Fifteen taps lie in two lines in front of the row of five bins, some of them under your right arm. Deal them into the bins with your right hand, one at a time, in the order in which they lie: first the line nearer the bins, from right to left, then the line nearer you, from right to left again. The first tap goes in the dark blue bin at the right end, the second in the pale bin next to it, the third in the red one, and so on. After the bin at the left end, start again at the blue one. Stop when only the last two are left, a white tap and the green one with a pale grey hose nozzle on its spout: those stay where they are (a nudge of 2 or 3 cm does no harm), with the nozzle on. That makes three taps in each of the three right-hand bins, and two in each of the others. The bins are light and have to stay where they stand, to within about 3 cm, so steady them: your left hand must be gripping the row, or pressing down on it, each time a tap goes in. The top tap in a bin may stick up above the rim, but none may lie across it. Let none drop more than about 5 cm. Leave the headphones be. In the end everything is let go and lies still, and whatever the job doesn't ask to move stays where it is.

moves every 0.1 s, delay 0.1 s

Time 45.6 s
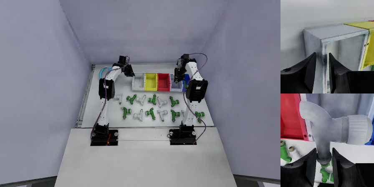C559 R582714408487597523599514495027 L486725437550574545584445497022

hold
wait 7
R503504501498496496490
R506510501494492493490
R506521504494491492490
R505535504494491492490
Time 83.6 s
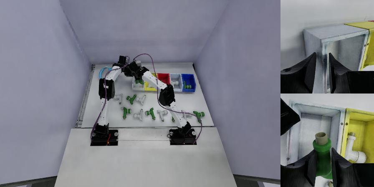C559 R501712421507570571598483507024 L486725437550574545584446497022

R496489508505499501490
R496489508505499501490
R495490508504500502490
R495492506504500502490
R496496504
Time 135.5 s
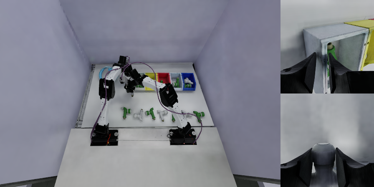C559 R471726394426568505503496600039 L486725437550574545584445497022

R536465513499500505490
R535463513499500506490
R535462513499500506490
R535462513499500506490
R536464513499500506490
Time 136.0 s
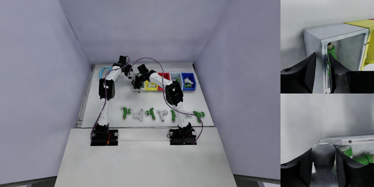C559 R488722400427568506508499600039 L486725437550574545584445497022

R536465513499500506490
R537465513500500505490
R537464514500500506490
R535461514501499506490
R533458516502499507490
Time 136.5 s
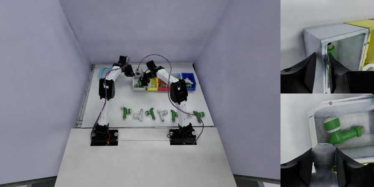C559 R504720406428569506513504599039 L486725437550574545584445497022

R537459519503500506490
R538464518501501506490
R537468516500500506490
R535474514499500506490
R534481513498499505490
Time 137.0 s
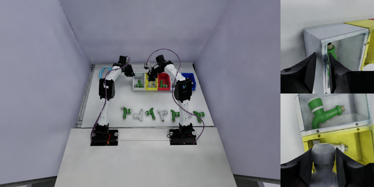C559 R521711414428568511518502598039 L486725437550574545584445497022

R534492512496499505490
R535498512495499504490
R536500511495499505490
R533499510496499505490
R522497505497498506490
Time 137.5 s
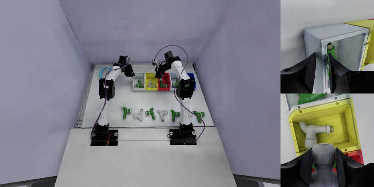C559 R537709422429569513521503598039 L486725437550574545584445497022

R515499503497498506490
R510500501497498506490
R508500503498498506490
R508500503498499506490
R507500503499499506490
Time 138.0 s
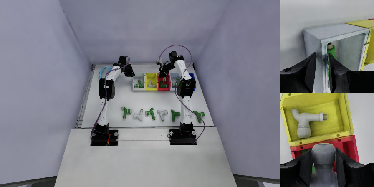C559 R546712424429570512521505598039 L486725437550574545584445497022

R504500502499499506490
R501500501499499507490
R499501501499499507490
R500502502498499507490
R501505502498500507490
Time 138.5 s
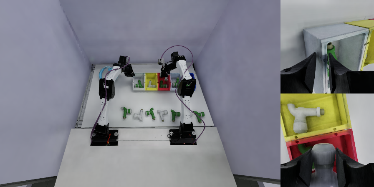C559 R549713425429570512521505598039 L486725437550574545584445497022

R500504502498500506490
R498500501498500506490
R496497501499499506490
R495497501499499506490
R495496501499499506490
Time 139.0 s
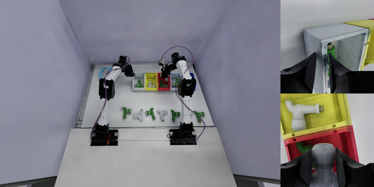C559 R550716426429570511522506597039 L486725437550574545584445497022

R495494501500500506490
R496493501500500506490
R497495500500500505490
R499496500500500503490
R500498500
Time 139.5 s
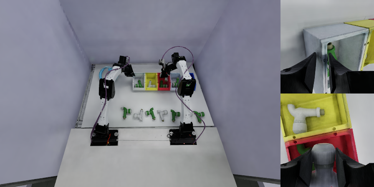C559 R549715426426566511521507598039 L486725437550574545584445497022

hold
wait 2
R499508499500499499490
R499516499500497499490
R499530499
R499539501
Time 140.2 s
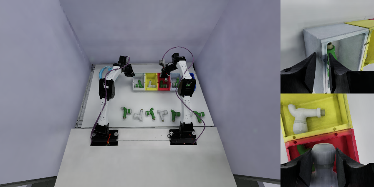C559 R549717426425565510520508598039 L486725437550574545584445497022

R499543500
R499533502503499499490
R499520503505499500490
R499510503505499500490
R500501504505500499514
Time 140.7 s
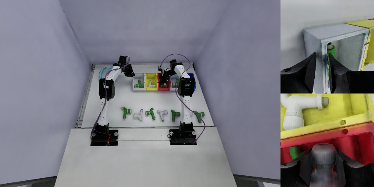C559 R549733423424565505519515597039 L486725437550574545584445497022

R502501504504500497509
R502501504504500497508
R502499502503500497500
R503499501502500497500
R503499500501500497500
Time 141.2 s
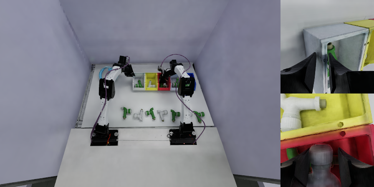C559 R548733424423564507519512597048 L486725437550574545584445497022

R503488500501500497500
R502478500501500497500
R502465499501500497500
R502452500502500498500
R505454495
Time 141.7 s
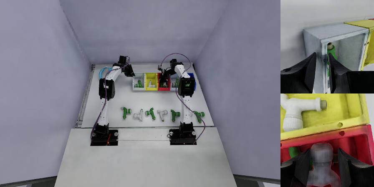C559 R549729424424565507519512598048 L486725437550574545584445497022

R508460488500501498500
R514471478498503497500
R519476475497505496500
R526481470497508495500
R530484472499511495500
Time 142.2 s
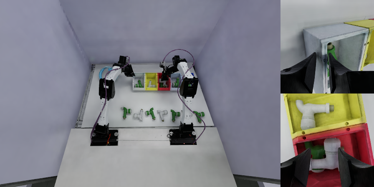C559 R551717419425565508521512597048 L486725437550574545584445497022

R532489470498513495500
R533491472499515494500
R533493475499516494500
R532497474499517494500
R532499474498517494500
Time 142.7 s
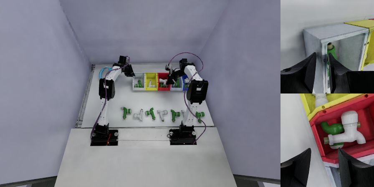C559 R562713404429569516535514593048 L486725437550574545584445497022

R533500473497518493500
R533500473497519493500
R533502472497519493500
R534503471496520493500
R534504472496520493500
